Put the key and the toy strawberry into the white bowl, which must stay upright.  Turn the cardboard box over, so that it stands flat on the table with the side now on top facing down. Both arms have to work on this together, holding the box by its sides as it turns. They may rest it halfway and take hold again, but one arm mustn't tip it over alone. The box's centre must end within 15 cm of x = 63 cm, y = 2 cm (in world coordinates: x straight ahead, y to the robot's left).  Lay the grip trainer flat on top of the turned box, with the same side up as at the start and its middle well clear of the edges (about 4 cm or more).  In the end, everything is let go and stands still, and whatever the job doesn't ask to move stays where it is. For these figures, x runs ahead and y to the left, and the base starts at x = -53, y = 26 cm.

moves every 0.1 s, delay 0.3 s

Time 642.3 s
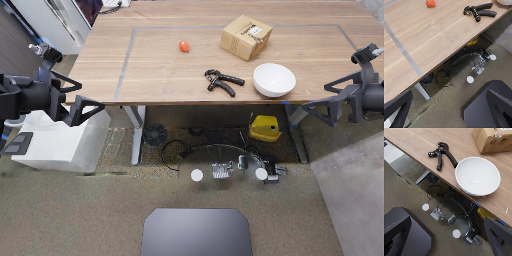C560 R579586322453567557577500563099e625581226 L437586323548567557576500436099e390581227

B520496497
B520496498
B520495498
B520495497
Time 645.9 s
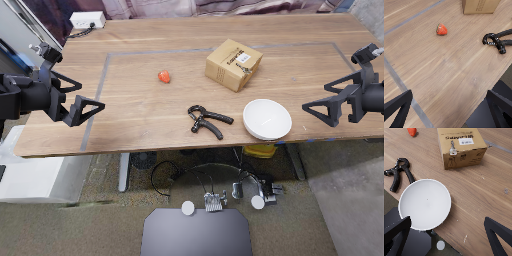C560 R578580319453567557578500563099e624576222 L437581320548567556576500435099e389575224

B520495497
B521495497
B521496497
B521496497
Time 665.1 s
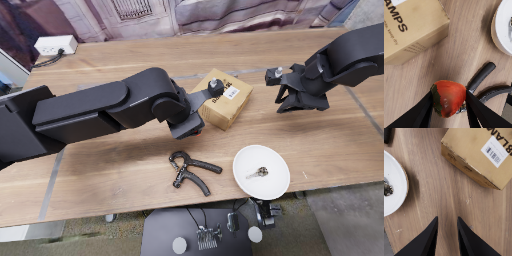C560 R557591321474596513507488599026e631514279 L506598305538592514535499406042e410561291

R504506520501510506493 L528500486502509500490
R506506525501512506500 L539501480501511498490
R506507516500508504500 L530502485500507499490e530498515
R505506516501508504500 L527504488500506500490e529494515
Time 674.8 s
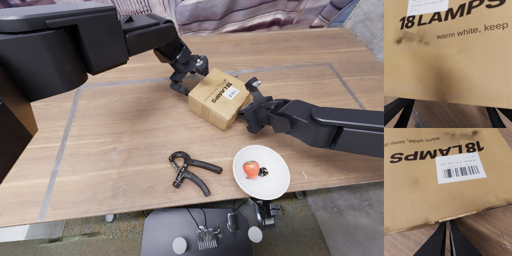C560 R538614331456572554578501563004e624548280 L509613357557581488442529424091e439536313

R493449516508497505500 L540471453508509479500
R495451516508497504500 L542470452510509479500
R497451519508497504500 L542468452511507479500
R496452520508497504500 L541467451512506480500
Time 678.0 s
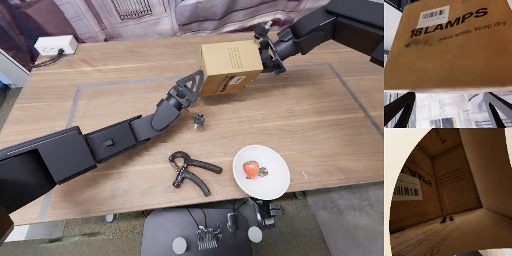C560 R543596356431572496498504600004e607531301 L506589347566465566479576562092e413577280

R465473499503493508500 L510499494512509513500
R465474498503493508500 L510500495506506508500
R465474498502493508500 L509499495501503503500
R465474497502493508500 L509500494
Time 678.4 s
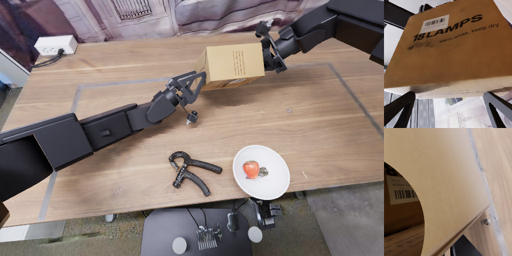C560 R544596357431572497499503600004e607531301 L507588347579467551474559577092e412572284

R465474497502493507500 L509500493
R464474497502493508500 L509499493
R464474497502493508500 L509499493
R464474497503493508500 L509499493
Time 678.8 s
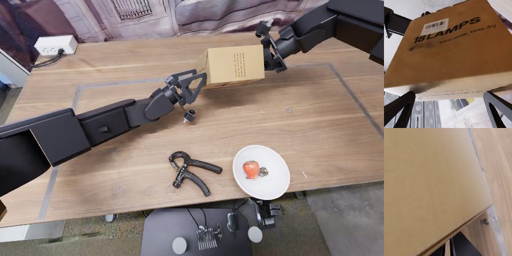C560 R544596358431572497499503600004e607531301 L507588348581469550474557578092e411571285

R464474496503493508500 L509499493
R465474496502493507500 L509499493
R465474495502492507500 L509498493
R464474495502492508500 L509498493
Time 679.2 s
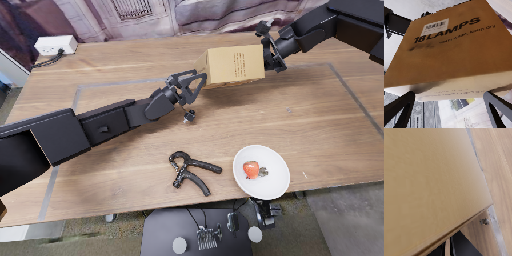C560 R544596358431572498500503600004e606531301 L507588348580469550473557578092e411570285

R465474495502492508500 L509498493
R465474496503492507500 L510498493504505506500
R465474497503492507500 L510498493509508512500
R464473496503493508500 L508495495511508515500
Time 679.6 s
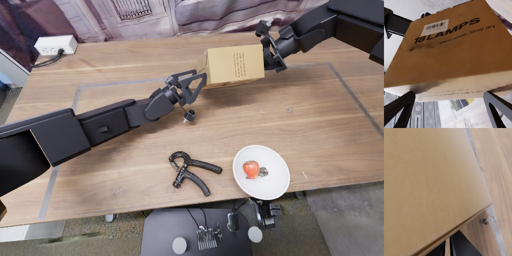C560 R544596358431572498500503600004e606531301 L507588348581469550473557578092e411570285

R464473496503493508500 L508493498511507514500
R464474494502492508500 L508492497510506514500
R465474493502491507500 L508491497509506515500
R464475493502491508500 L509492496510505515500
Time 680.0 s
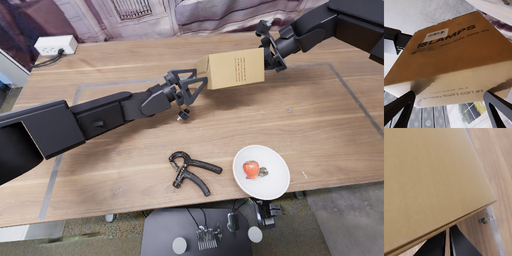C560 R544596359431572499501502600004e606531301 L508589347590481540470541586092e409565288

R463475493502491508500 L509493497510504514500
R462475491501491508500e489490508 L510491496509504514500
R461476490501491508500e488490508 L509486497510504514500
R460477489501490507500 L511483497510503514500
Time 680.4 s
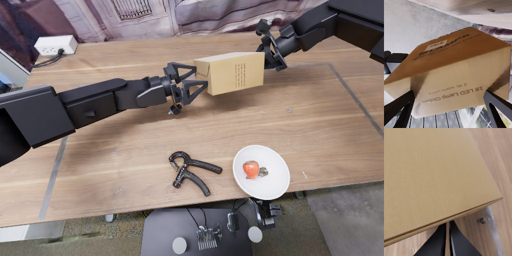C560 R544596359431572499500501600004e606531301 L508591347594497534468525591092e407559290

R458481486501490508500 L512482496509503513500
R456487484500489508500 L514485495509503513500
R455491482500489508500 L516486495510503513500e505477514
R454497482499489508500 L518489494510503512500e508477516
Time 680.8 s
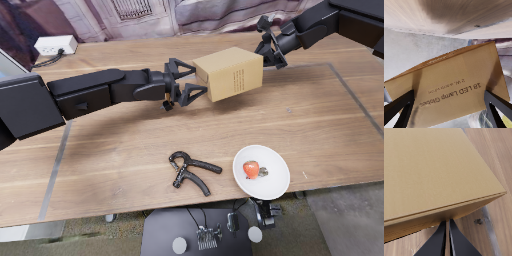C560 R544594360430571500501500600004e606529302 L508594346593520532466507594092e405552292

R454504481498489508500 L519490495510503513500
R455513481497490508500 L522494493508502511500
R457518482497491507500 L526494493509502510500
R461520483497492507500 L532493494509502508500e525483522
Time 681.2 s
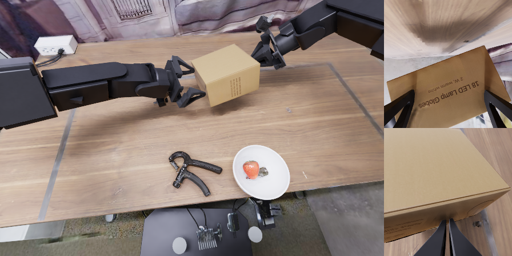C560 R542596360429570500499498600004e605531302 L506600347582545537466487593092e406545296

R463520485498492507500 L536491494508502506500e530480525
R461520485497493506500 L535489495508505505500
R459519484497493506500 L535490494507505500500
R463517486497493506500 L531494495504504497500
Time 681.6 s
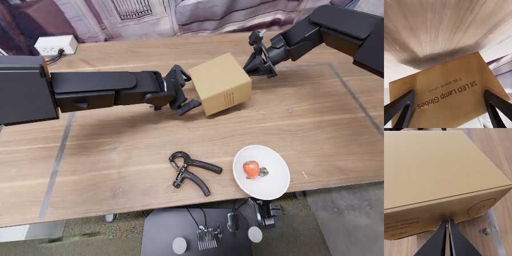C560 R541604360428569499497498600004e602535303 L504609347568559544465474590092e409543299

R468516487497494505500 L529498495502504496500e524492515
R480510493498497502500 L518500496499503497500e521485515
R491507496498499500500 L506501497498503502500
R493502497499499500500 L502502497
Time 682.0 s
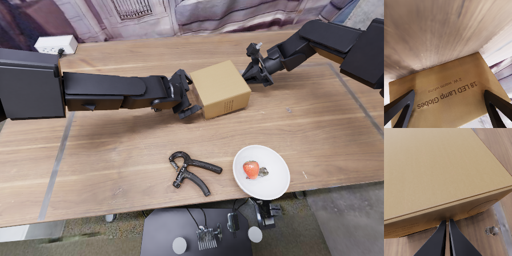C560 R542613361428570500498498600004e598539304 L506615347563561547465468588092e415541303

R505498504499500500500 L491499494499500500500e499487502
R518495509500501501500 L480497491499499500500e490482499
R522494514 L478495492
R519483515502503498500 L479495490
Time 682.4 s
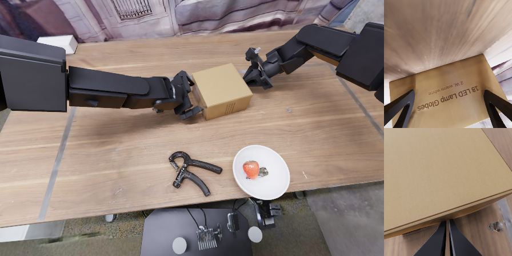C560 R543616360429570498498500600004e597540305 L505615347563563545466470589092e417537305

R514473514502503498500 L478496490
R512461512 L474488487
R515454512503502501500 L469482486
R522457513503503500500 L470483487
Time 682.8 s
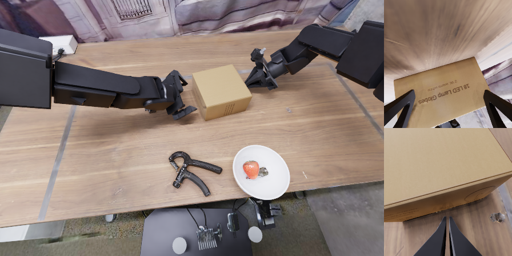C560 R547615360430572497497502600004e596538305 L499613345562564546466469589092e412532304

R527466513503505500500 L471483486
R524474510502505500500 L472482483
R522477507502504500500 L469480484
R521480509503504501500 L478487490
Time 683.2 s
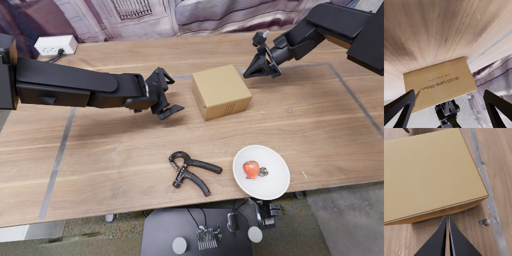C560 R546604362430571496495502600004e598533306 L489608343562564546466469589092e404527299

R521483509503504501500e509484497 L483489490
R520488508502504500500e507485498 L484490488
R523490506502503497500 L481487489
R521491507502504499500 L482490492
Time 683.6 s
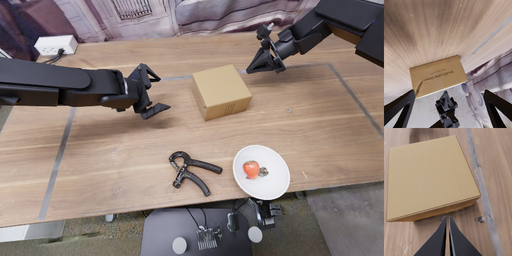C560 R546600362428570496496501600004e600531305 L480602339562564545467469589092e395521292

R520491506501504500500 L488492491
R517492506501503500500 L491494492e487501486
R509495505 L491494493e488502486
R504499503 L491494495
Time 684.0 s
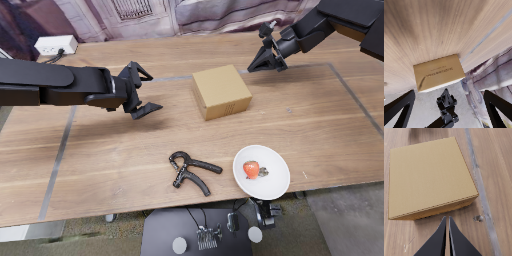C560 R549599363430571497497501600004e600528305 L474598337562564546467469589092e391518288

R503501501 L492495493
R503500500e498494502 L493494494
R502500500e498493502 L493493494
R504501500 L495494496
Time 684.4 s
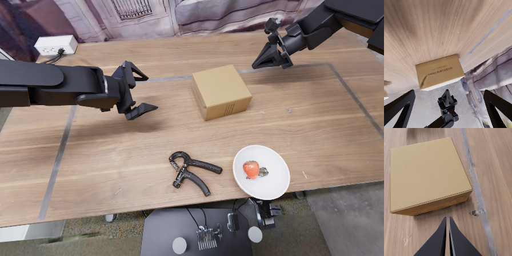C560 R550597364429571499498500600004e601527305 L471597335562564545467469589092e388518285

L497494497
L499496497
L499496497
L498496497
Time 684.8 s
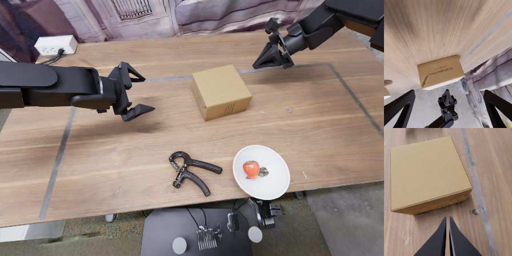C560 R551597364429571499498500600004e601526305 L470597334562564545467470589092e387517283

L498496497
L498497499
L500497500
hold
hold
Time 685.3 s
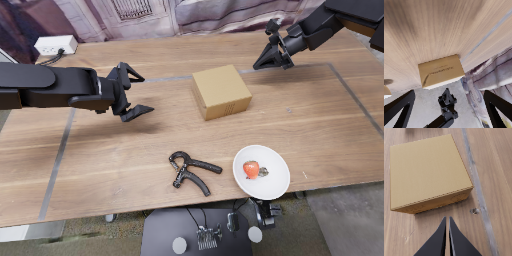C560 R551598363430571498498500600004e601526305 L469596334562564545467470589092e386517283

hold
hold
hold
hold
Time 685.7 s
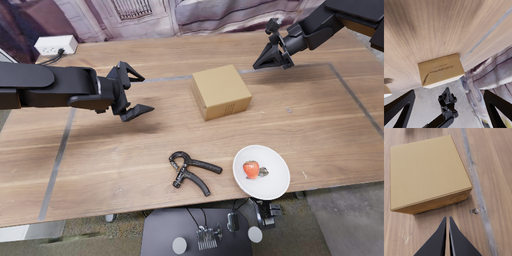C560 R551597364430571499498500600004e601525305 L469595333563563545467470589092e386517282

R496499494500501498514
R492498487500502496514
R487496473499500494522
R479495465498501494516
R477496462498498494508
R475497460497497494516
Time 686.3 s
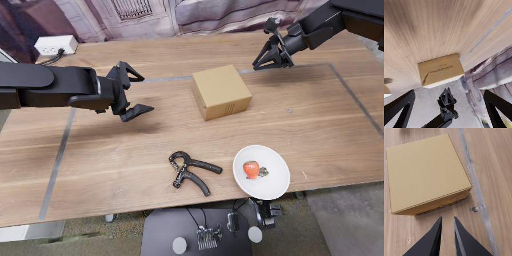C560 R551596362433574503505500600020e605525303 L469595333563563545467470589092e386517282

R475497462498500493515
R474496459498499493508
R481497468498497497500
R481499469499497496516
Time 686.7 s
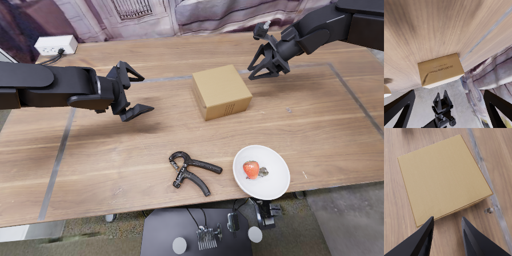C560 R544595352441581505511502599041e613522298 L469595333563563545467470589092e386517282

R482501470499502493516
R476499458497500493509e504505497
R481499468498498496500e502506499
R479499469498498499515
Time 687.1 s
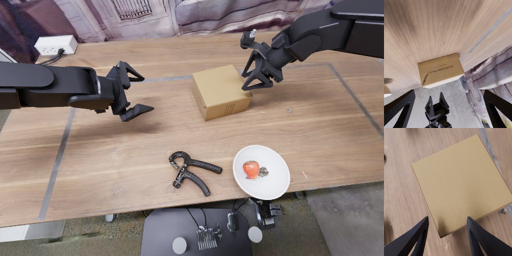C560 R538594342449586506516502599055e615520296 L469595333563563545467470589092e386517282

R481504466497502494515
R475504456496500494508
R477504464497497497500
R476505464497497496515
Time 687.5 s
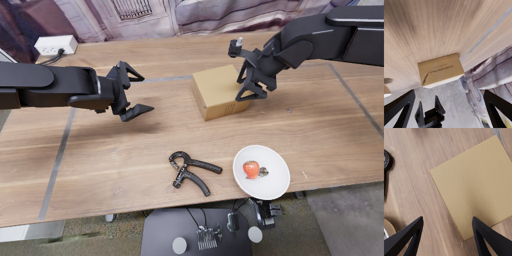C560 R532593332460591508522501597073e616520295 L469595333563563545467470589092e386517282

R472506462496499494515
R461505450495496495509e475518518
R466505460496494497500e478518516
R467505461497494498507
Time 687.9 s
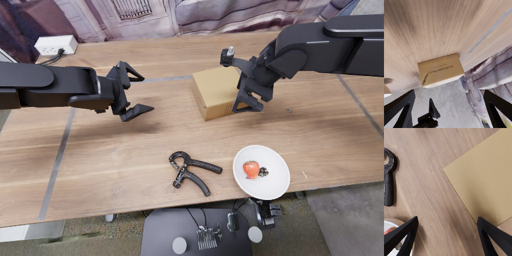C560 R530593323469594509530501595087e615521296 L469595334563563545467470589092e386517282

R470503465498499494507
R461504454497496495500
R467505461497493498500
R474512463496494497500
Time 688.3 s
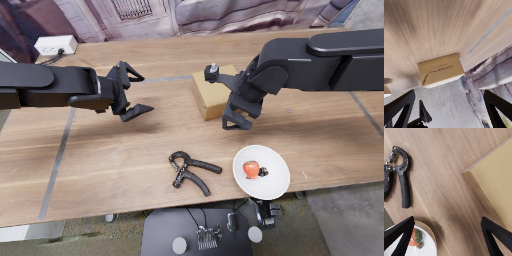C560 R524594313478597508536501593093e608524301 L469595334563563545467470589092e386517282

R476517466497500494500
R468519456496497494500
R472512463496494497500
R478512471497495498500
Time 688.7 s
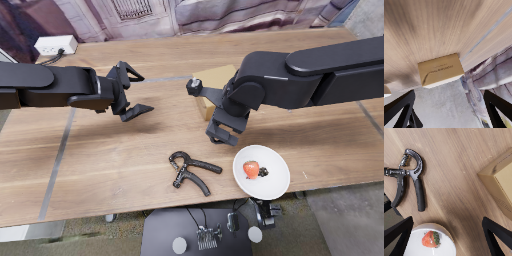C560 R517597304487599507540499592094e598527306 L469595334563563545467470589092e386517282

R482514476498499497500e463507511
R478517470496496497500e457508512
R480512473498494497500
R483508481499497498500
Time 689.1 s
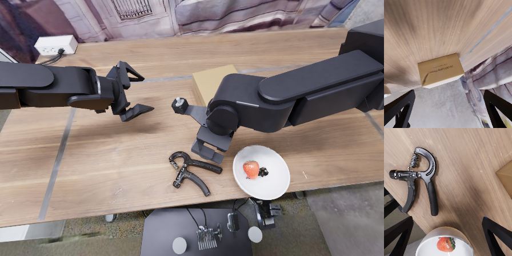C560 R512602296493600504543500590094e587532311 L469595334563563545467470589092e386517282

R484507482498496499500
R483507482498496500500
R485507482498497499500e474503504
R485507482498497499500e473502504
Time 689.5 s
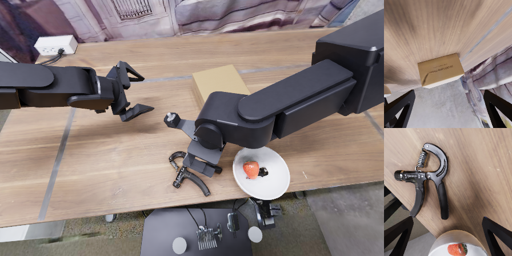C560 R509605291497600503541499591094e578533313 L469595333563563545467470589092e386517282

R485505484499496499500
R485503488500496500500
R487503489499496500500
R487502490499496501500
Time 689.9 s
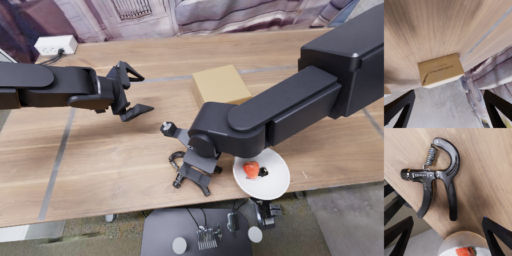C560 R508607288500600500543500590094e573534314 L469595333563563545467470589092e386517282

R488501493500497501500
R488501493500497501500
R488501492499497501500
R488502492499496501500
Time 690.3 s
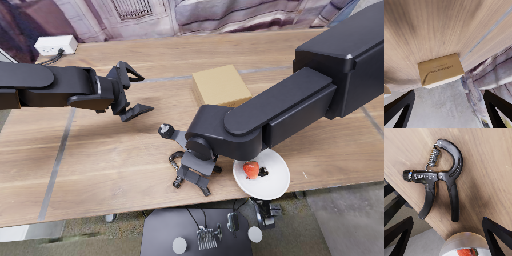C560 R508608287501600501543499591094e571534314 L469595333563563545467470589092e386517282

R491502494
R496502496
R498502497
R498501498
